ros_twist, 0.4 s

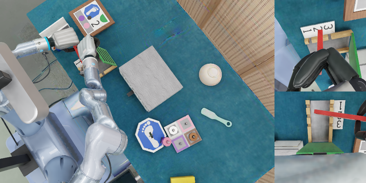R 352 232 210, 7 0 -100, 1 100 0, 23, tips -21 91 116, -41 109 144, -39 76 93, -50 75 74, -64 75 60. L 292 329 129, 5 -36 -93, 98 -16 11, 9, tips 9 97 113, 33 104 144, 30 71 85, 43 79 70, 57 75 56. Camera 304 -154 1217, 10 14 -99, 82 -58 0

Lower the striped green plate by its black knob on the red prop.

right_twist: {linear: {x: -0.001, y: 0.001, z: 0.001}, angular: {x: 0.00, y: 0.00, z: 0.00}}
right_gripper: {position: 0.008}
right_thumb: {thumb_x: 0.000, thumb_y: 0.000, thumb_z: 0.000}
right_index: {index_x: 0.000, index_y: 0.000, index_z: 0.000}
right_middle: {middle_x: 0.000, middle_y: 0.000, middle_z: 0.000}
right_ring: {ring_x: 0.000, ring_y: 0.000, ring_z: 0.000}
right_little: {little_x: 0.000, little_y: 0.000, little_z: 0.000}
left_twist: {linear: {x: -0.047, y: -0.096, z: -0.071}, angular: {x: -0.40, y: 0.31, z: 0.35}}
left_gripper: {position: 0.000}
left_thumb: {thumb_x: 0.000, thumb_y: 0.000, thumb_z: 0.000}
left_index: {index_x: 0.000, index_y: 0.000, index_z: 0.000}
left_middle: {middle_x: 0.000, middle_y: 0.000, middle_z: 0.000}
left_ring: {ring_x: 0.000, ring_y: 0.000, ring_z: 0.000}
left_little: {little_x: 0.000, little_y: 0.000, little_z: 0.000}
